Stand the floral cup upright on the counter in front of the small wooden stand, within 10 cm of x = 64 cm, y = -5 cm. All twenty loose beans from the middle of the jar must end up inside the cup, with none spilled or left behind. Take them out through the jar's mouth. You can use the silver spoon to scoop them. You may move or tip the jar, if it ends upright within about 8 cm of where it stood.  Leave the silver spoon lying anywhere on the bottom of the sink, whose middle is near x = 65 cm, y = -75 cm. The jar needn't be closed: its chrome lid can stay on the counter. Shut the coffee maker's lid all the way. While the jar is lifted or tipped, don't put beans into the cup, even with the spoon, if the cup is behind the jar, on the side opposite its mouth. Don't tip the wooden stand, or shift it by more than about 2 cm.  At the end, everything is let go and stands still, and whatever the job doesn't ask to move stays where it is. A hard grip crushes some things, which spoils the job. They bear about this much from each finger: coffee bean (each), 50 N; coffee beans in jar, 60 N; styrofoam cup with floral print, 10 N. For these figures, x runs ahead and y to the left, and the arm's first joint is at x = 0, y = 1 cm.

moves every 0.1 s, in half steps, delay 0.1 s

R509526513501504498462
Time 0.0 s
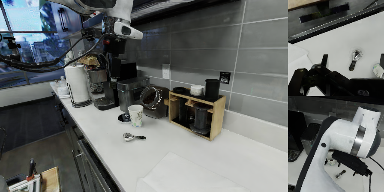C520 R466532373478597497467496594088e383469308

R516552523500510494462
R523578536500514492465
R518564530500512494476
R518568532498512493486
R522568533500514492500
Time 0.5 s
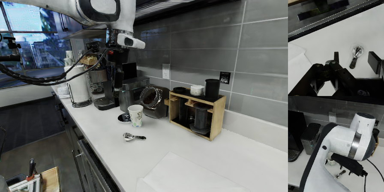C520 R469542376480598497471497596052e384468310

R525578538499516487500
R519560528500514492500
R519564528498514491500
R522566531499516489500
R527576537499516487500
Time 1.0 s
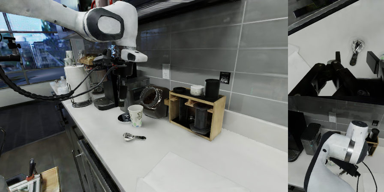C520 R473554382485599499478498597050e387468313

R520560526498512491500
R522564525498512491500
R525568528499514489500
R530578533498516487500
R522560525496512491500
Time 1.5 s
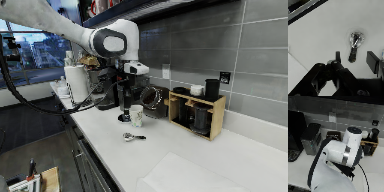C520 R476566388490599500485498599050e392469316

R521564527498514491500
R525568528499514489500
R527574530499514489500
R520562524498512491500
R515556521498510493500
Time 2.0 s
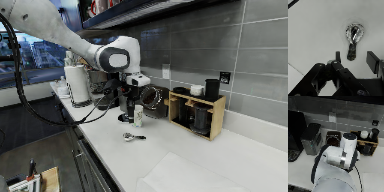C520 R480581394495600500493499600050e398470321

R514548516498510493500
R513542514500508494500
R511538512500508494500
R510532509500506494500
R508526509500506494500
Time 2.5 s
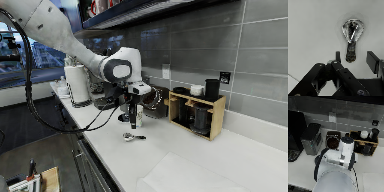C520 R482589396497600500497500600050e403471325

R506522508500504494500
R504520507499504496500
R504520507499504496500
R504520507499504496500
R505516505499504496500
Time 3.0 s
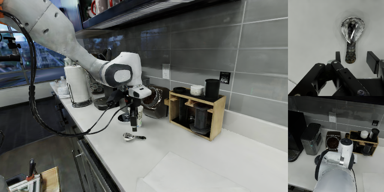C520 R483592397498600500499500600050e405471326

R503510505
R503504503
hold
hold
hold
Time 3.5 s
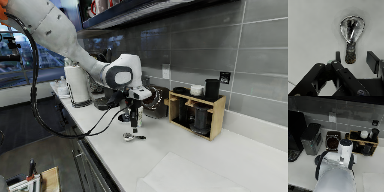C520 R484593397499600500500500600050e406472327

hold
hold
hold
hold
hold
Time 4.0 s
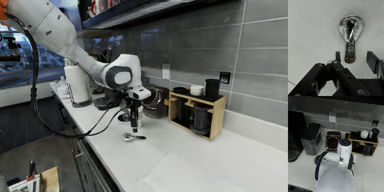C520 R484593397500600500501500600050e406472327

R498524501500496500500
R495542503
R495548505500494500500
R496550505499494502500
R499544504
R501538502
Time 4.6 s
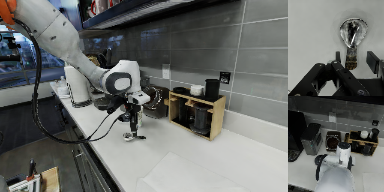C520 R483600398500600500499500600050e408473328

R501532502
R501526502
R502524501
R502522501
R502522501
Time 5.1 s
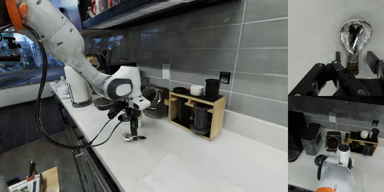C520 R483606398500600500498500600050e411474331

R502520501
R502514501
R502510501
R502504501
hold
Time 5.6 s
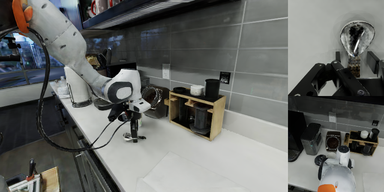C520 R482608398500600500498500600050e412475332

hold
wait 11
R502500501500498500460
R502500501500498500460
R502500501500498500460
R502500501500498500463
